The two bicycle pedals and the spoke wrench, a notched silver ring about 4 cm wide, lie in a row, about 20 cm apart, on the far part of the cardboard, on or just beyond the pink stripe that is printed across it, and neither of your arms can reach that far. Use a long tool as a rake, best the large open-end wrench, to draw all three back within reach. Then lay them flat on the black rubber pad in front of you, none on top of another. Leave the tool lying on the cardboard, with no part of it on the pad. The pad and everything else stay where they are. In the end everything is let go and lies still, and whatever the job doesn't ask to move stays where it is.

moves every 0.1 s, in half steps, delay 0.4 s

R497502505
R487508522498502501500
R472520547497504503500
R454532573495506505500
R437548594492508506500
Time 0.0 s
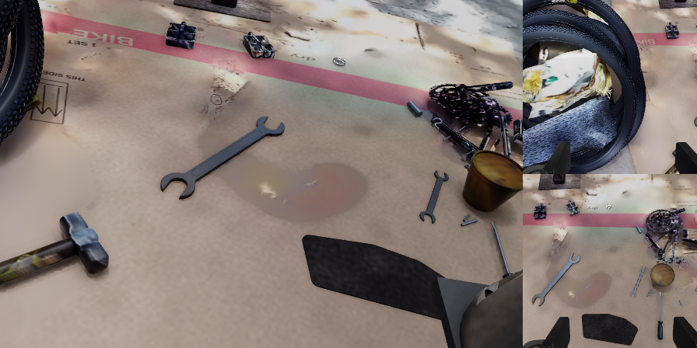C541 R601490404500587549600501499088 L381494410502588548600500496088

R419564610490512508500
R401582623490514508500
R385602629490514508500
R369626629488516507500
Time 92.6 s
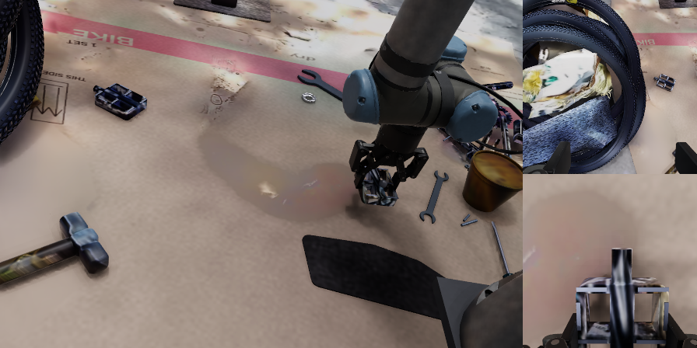C541 R596664434500600500600500503069 L381494410502588547600500496087

R530474425500514500490
R519486455500508500490
R508494481
R503500497
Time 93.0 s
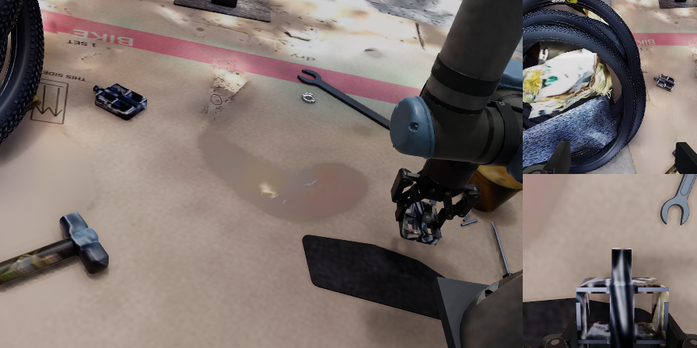C541 R607658410500600500599500488069 L381494410502588547600500496087

hold
hold
hold
R498506491
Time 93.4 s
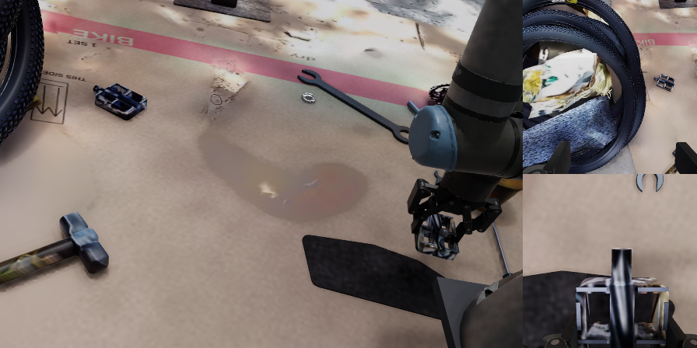C541 R609656404500600500599500485069 L381494410502588547600500496087

R498514483
R495520476
R494522474
R494522474
R494522472
R494522474
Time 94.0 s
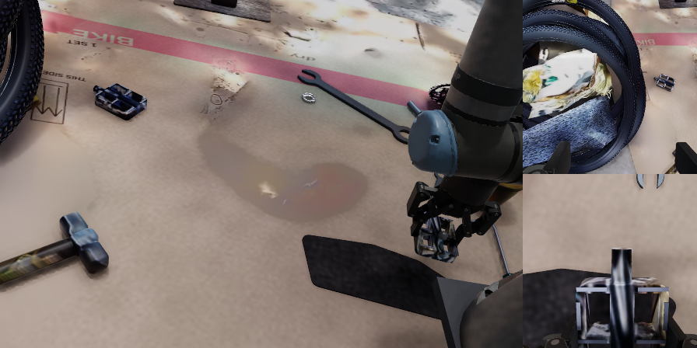C541 R609658402500600500599500485069 L381494410502588547600500496087

R494522474
R494522474
R496522474
R495526476
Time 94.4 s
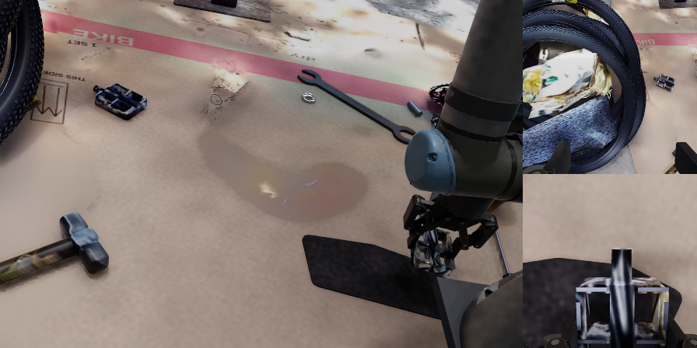C541 R608661398500600500599500485069 L381494410502588547600500496087

R497528479
R496530483
R498530489
R499532496
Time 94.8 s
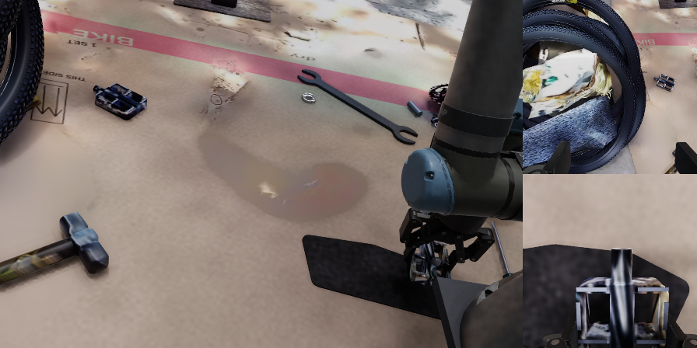C541 R607665394500600500599500485069 L381494410502588547600500496087

R500534498
R500530498
R501528496
R501520496
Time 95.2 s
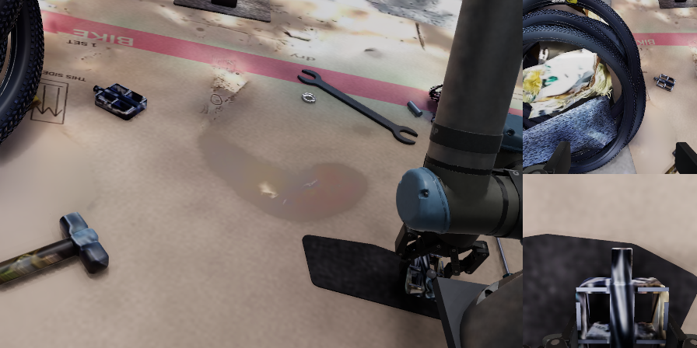C541 R606670392500600500599500485069 L381494410502588547600500496087

R500518498
R500510498500502500519
R500506498500502500519
R499502498500500500519
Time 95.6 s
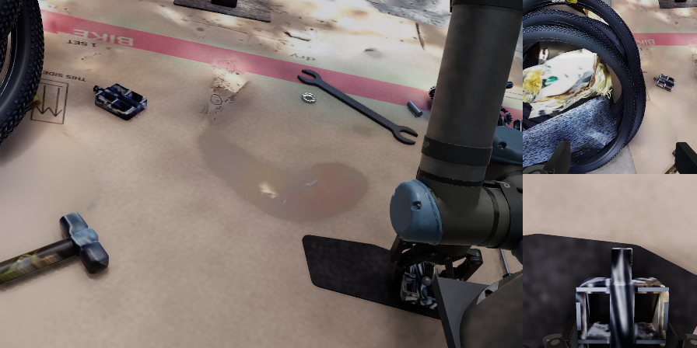C541 R606675392500600500599500485069 L381494410502588547600500496087

R499502496500500500515
R501502496
hold
hold
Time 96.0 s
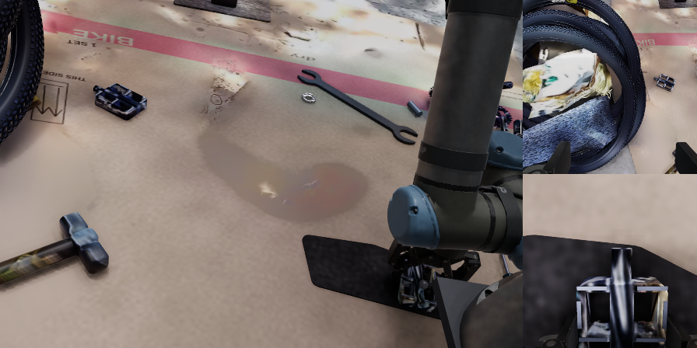C541 R606676392500600500599500484086 L381494410502588547600500496087

hold
hold
hold
hold
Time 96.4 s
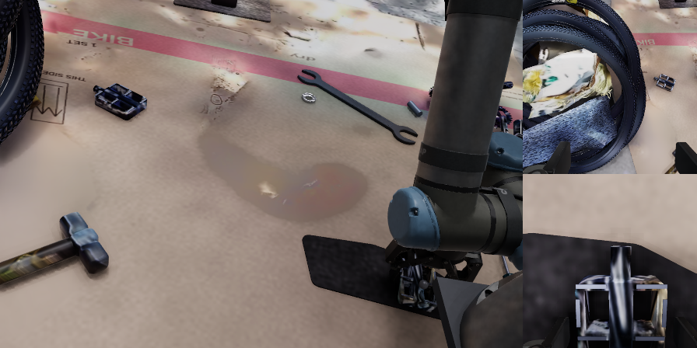C541 R607676392500600500599500484088 L381494410502588547600500496087

hold
R500488500
R500478500
R500470500
R500470502
R500468502
R500466502
R499466504500498500500
R499468504500496500500
R501468506500494500500
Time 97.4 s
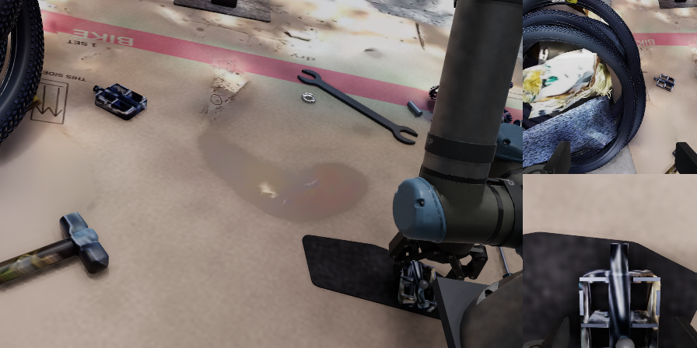C541 R607671392500600500599500484088 L381494410502588547600500496087

R501468506500494500500
R502468509500492500500
R502468509500490500500
R504468509500490500500
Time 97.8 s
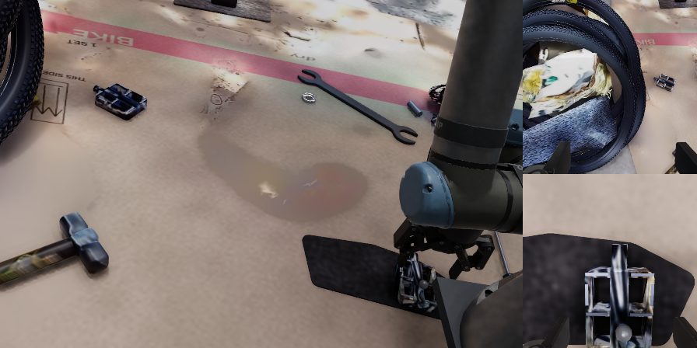C541 R607665392500600500599500486088 L381494410502588547600500496087

R504468509500490500500
R504470509500492500500
R502470509500490500500
R502468509500490500500
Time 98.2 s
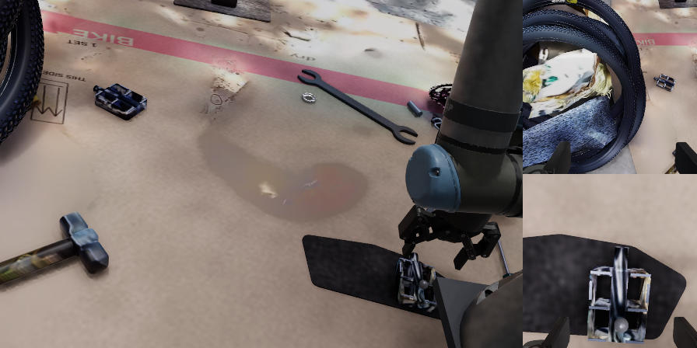C541 R607660394500600500600500492088 L381494410502588547600500496087

R504468509502490500500
R504468509502492500500
R504470509500490500500
R502468509500490500500
